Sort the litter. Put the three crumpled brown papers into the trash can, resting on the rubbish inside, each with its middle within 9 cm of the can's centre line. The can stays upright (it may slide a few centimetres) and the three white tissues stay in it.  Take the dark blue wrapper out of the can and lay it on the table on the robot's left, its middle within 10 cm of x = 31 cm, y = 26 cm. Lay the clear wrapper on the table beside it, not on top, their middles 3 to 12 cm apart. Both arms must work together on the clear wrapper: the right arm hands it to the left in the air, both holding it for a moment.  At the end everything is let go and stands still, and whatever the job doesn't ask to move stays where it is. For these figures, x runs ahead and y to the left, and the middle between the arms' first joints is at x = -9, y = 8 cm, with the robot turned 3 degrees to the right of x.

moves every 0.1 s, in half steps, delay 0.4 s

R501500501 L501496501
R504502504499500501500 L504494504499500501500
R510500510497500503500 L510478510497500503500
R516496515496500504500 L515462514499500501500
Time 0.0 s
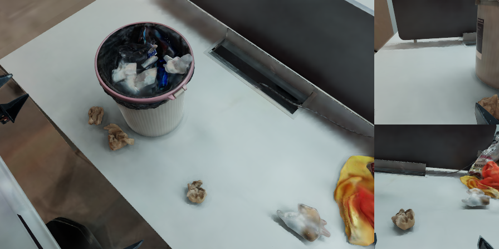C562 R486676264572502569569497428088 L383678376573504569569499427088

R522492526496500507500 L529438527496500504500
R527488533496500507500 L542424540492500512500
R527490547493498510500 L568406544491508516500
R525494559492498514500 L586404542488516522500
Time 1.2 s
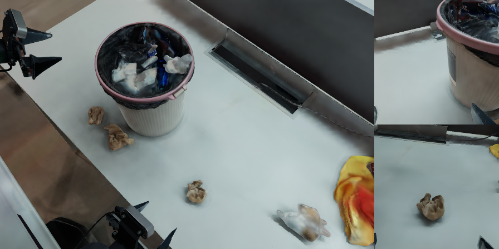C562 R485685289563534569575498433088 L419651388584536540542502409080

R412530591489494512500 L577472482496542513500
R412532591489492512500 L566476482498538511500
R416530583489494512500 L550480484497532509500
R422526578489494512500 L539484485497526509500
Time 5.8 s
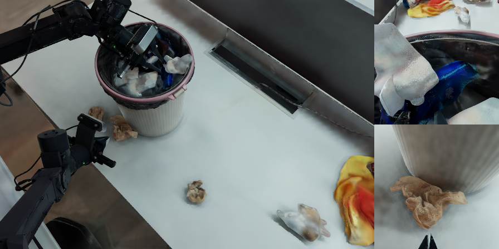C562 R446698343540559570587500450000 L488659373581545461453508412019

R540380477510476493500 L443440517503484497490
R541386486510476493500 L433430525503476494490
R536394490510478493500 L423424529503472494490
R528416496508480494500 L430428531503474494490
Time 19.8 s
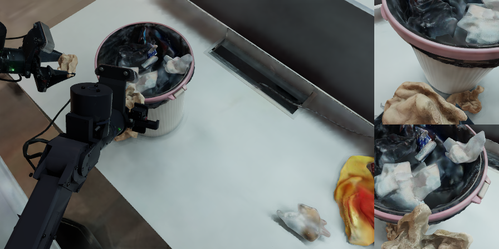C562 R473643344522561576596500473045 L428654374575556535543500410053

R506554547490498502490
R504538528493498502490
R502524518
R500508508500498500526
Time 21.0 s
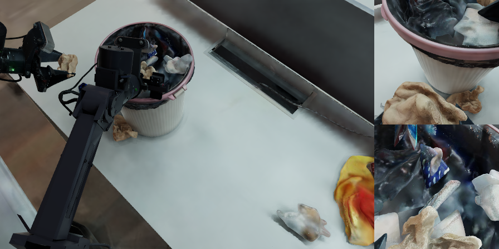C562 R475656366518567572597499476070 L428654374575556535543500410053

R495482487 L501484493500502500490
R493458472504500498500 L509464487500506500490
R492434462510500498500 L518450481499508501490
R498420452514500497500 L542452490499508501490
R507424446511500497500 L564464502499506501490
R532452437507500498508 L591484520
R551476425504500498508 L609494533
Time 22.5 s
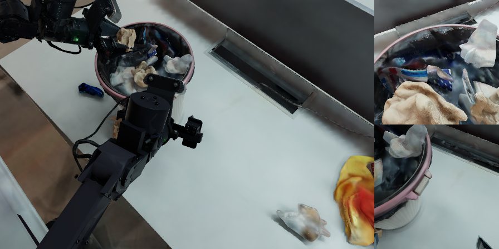C562 R496646332529563572593501462086 L468643385576556532539500408053

R609572454510582501500 L521538506497502506490
R607578453507582501500 L514520502
R607576450507582501500 L507508498500502500526
R606572448508582500500 L503504497500502500526
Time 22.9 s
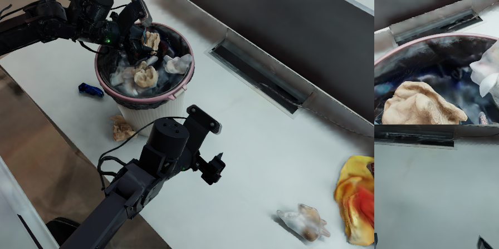C562 R515661321556563554567503426087 L480653389573561531539500408053

R603572446507582498500 L503502497500502500521
R600578443506582500500 L503504497
R589574443504576501500 L498494496
R579566445501570501500 L493484493500502497500
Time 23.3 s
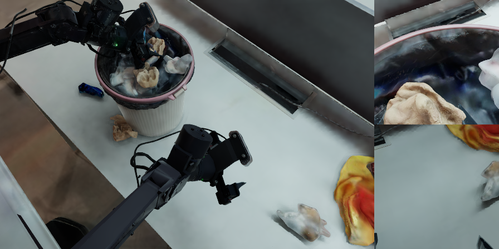C562 R537679311575564517517507402087 L482657390572563530539500408075

R555546459500552500500 L480462489503502494500
R534532466499538499500 L470440485503502491500
R519514477499524499500 L457416479504502487500
R511506485497516497500 L444416475505502489500
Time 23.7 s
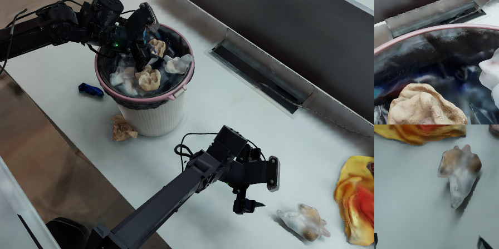C562 R553693304575565486475509404087 L482657390572563530539500408078

R504502490496508496500 L428442468503502491500
R503500491496504496500 L418466467503500494500
R503496494496504496500 L398482462
R504492496 L383488459
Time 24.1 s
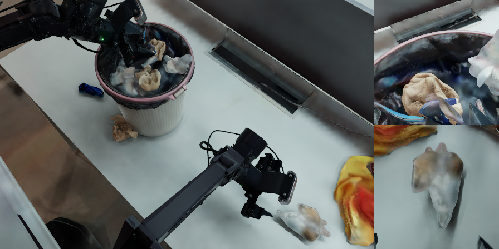C562 R561699299569567472454510412087 L475647388574560531538500408078

R503494494 L378490457501504496506
R501498493 L383494459501506496507
R501498493 L405522463501514499507
R501498493 L425544468501522499500
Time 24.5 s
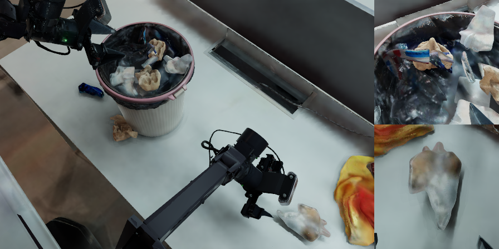C562 R561699298569566470453510413087 L453642380575559531539500408078

R503498494 L455578480501536501500
R501496496 L477596484501548501500
R501496496 L497616489501558501500
R503496494 L508624488503564500500
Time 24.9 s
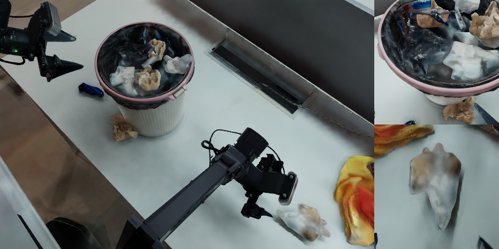C562 R561699298569566470453510413087 L432646373577558527533500406087

R503496494 L512630490503566500500
R503496494 L511630488503566500500
R503496494 L508620488503564497500
R503496494 L505612489503560497500
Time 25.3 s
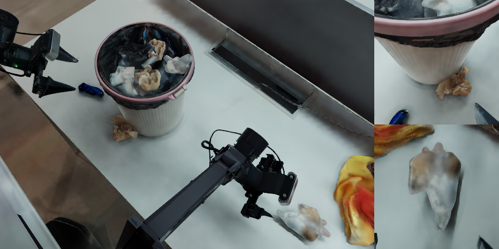C562 R561699298569566470452510413087 L429665373579561505507498400087

R501498493 L502588489503550497500
R501498493 L502566489501542496500
R503496494 L501540487498528496500
R504494496 L498524487497520497500
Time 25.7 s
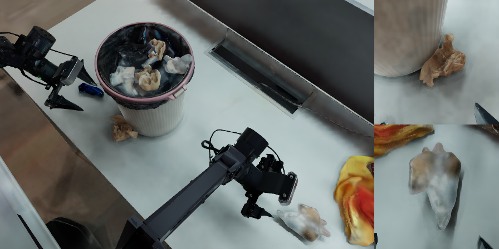C562 R561699298569566470452510413087 L430692372573563474469497405087

R503494494 L498506487496512496500
R503494494 L498500487496506496500
R503494494 L497496489494502497500
R501494496 L497496489494502497500
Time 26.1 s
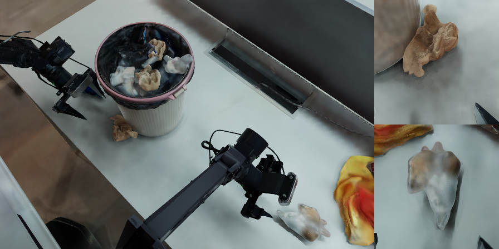C562 R561700298568566470452509413087 L431704372566564460449499414087

R501494496 L497496489494502497500
R503494494 L498496487494502497500
R503494494 L500496489494502497500
R503494494 L500496489494502497500
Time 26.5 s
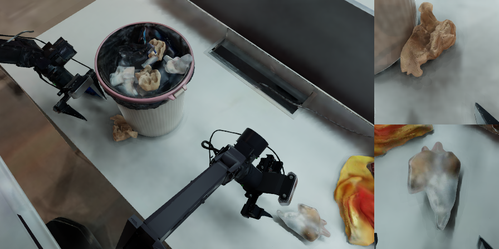C562 R561700298568566470452509413087 L431705372565564459447499415087

R503494494 L498494487494502497500
R503496497 L498496487494502497500
R503496497 L498496487493502499500
R501496496 L500494489493502499500
R501498496 L498494487493502499500
L498496487494502497500
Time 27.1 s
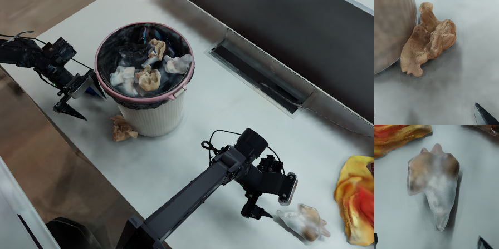C562 R561699298569566469452509413087 L431705372565564459447500415087

L498496487493502499500
L498496487493502499500
R501498496 L498496487493502499500
L498496487494502497500
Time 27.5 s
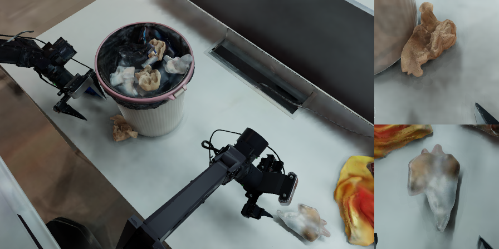C562 R561699298569566469452509413087 L431705372565564459447500415087

L498496487494502497500
L498496487493502499500
L498494487493502499500
L498494487493502499500
L500494489494502497500
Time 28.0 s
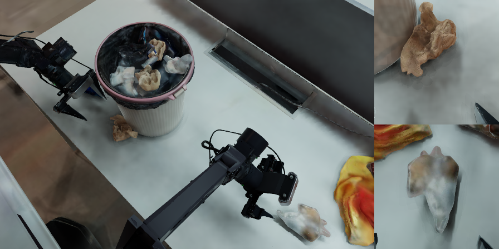C562 R561699298569565469452509413087 L431705372565564459447500415087

L500494489494502497500
R506506497 L505502486494502497500
R511512494 L509508481494502497500
R526524486 L523528470493502499500
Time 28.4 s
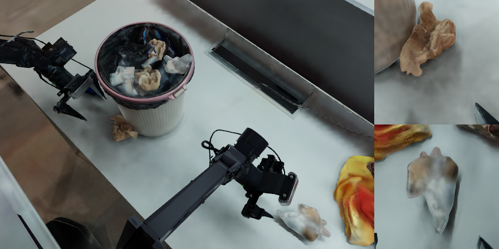C562 R561699297569565468452509413087 L431705372565564459447499415087

R539532479 L536542462493502499500
R554544471 L544540459
R561552473 L545532463
R556550481503494503500 L537520463
R548542487504494501500 L526514461496496502500
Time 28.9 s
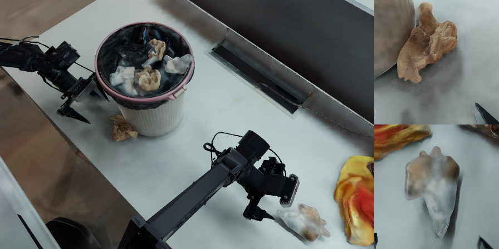C562 R564702296570564467451509413087 L434709370565563458446499416087

R535522497506496500460 L513506457496490502500
R524512503504496498460 L504502455496484502500
R510506510503496500460 L499498455497480503500
R506502508504496501460 L497498456497478500500
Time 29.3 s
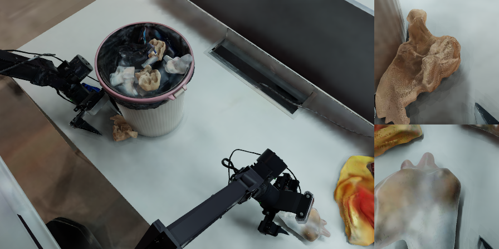C562 R574712288568564466450507414087 L442714363566563458446499416087

R502502507503496503460 L496498466497482500500
R500502508503496503460 L498496476497486500500
R500502508 L498498487497492500500
R500502508 L498498493
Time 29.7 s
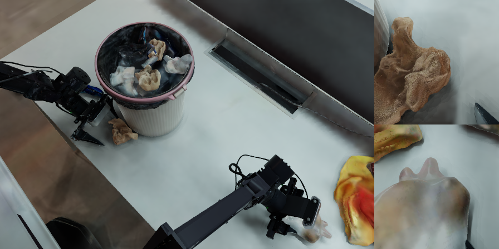C562 R578714287569564467450508414057 L443715355569563464455499411087

R500502508 L497498494
R499502507 L496498496
R499502507 L496498496
R499502507 L497498494
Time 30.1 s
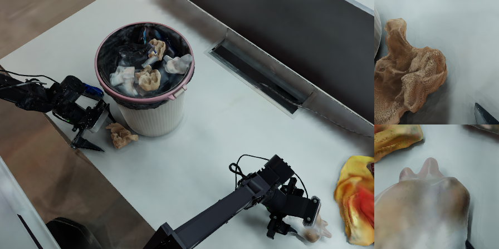C562 R578714287569564467451509413057 L443715351571563469462499408087

R499502507 L497498494
R499502507 L497498494
R500502506 L497498494
R500502506 L497498494
R499502507 L497498494
R499500507 L498498496
R499502507
R499502507
R500500506
R500500506
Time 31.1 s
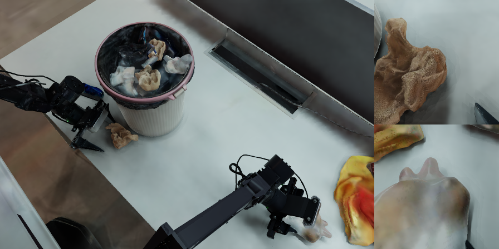C562 R578714287569564467451508413057 L443715351571563470462498407087

R497492506 L503498503
R495484509 L507498510499504499500
R486462509503494503490 L516498509498506496500
R480438506503490500490 L520504505497506494500
R473428511503480497490 L525504491496506496500
R474432514504472496490 L532500483497508494500
R461440518503458497490 L536498479497508492500
R453440521503446497490 L535500480496506493500
